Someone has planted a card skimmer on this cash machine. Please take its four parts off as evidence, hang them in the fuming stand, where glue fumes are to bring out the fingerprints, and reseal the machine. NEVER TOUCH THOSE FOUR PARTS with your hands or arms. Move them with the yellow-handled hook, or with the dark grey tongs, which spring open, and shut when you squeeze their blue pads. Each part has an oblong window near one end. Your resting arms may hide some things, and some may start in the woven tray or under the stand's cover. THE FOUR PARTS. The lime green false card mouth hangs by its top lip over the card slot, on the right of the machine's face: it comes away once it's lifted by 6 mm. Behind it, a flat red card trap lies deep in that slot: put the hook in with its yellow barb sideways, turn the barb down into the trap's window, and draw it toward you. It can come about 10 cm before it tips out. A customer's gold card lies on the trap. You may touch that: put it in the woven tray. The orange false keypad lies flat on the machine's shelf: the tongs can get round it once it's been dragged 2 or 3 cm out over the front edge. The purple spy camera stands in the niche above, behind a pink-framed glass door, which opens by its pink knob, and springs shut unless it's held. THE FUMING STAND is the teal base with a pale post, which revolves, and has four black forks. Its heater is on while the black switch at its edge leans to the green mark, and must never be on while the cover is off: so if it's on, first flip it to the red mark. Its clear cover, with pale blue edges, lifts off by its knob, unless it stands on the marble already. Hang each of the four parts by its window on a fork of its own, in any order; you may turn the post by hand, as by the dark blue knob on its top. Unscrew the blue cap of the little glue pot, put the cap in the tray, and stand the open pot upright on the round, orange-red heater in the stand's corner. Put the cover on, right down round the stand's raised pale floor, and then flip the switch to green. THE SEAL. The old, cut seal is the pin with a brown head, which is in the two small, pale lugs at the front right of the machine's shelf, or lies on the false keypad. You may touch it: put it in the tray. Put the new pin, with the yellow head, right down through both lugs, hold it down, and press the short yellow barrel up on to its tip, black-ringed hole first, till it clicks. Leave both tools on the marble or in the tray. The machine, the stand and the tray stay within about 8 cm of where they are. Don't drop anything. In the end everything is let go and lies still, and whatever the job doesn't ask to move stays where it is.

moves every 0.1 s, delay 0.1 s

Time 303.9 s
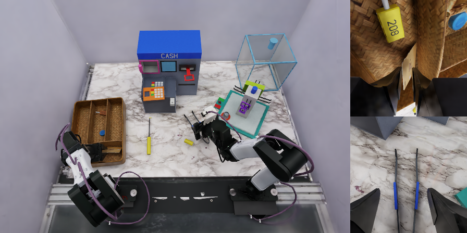C560 R529728372455536582588500548071 L417734339498590543500457590014

R502519499 L503492494
R501519499 L503492493
R501517499 L504492494
R502517499 L504491494499502498500
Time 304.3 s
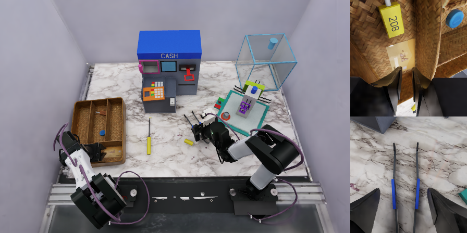C560 R529733372456537582588500548071 L417731338497590543499457590014

R502515498 L505490496499502498500
R502514498 L504489496500502498500
R503514498 L504489497500502498500
R503514498 L504489496500502498500
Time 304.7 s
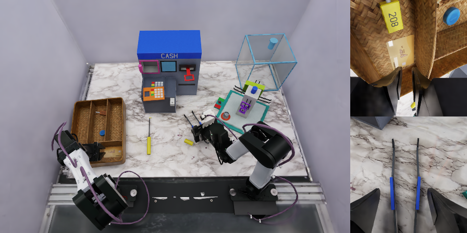C560 R529736372456537582588500548071 L417728338497591542499458591014

R503515498 L505489497500503498500
R503515498 L505489497500503498500
R503512498 L505485499500503498500
R503509497 L505481500500502498500
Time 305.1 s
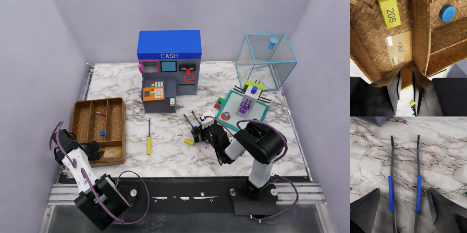C560 R528739372455536582588500548071 L417724337497591542499458591014

R503507497 L505480501
R504507497 L505483500
R504508497 L506488499499501497500
R504509496 L507490499499501497500
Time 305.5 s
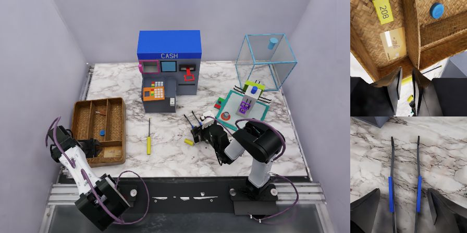C560 R528739372455535582588500548071 L416718338496590543499457590014

R504509497 L506491500499501497500
R503506498 L506491500499502497500
L505492501499501497500
L506494500499501497500
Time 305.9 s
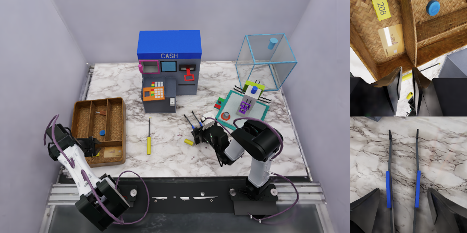C560 R529741372456537582588500547071 L416715339496590543500457590014

R499500499500500500495 L506497500498501497500
R499500499500500500495 L506500499498501497500
L505501500499501497500
L504502499
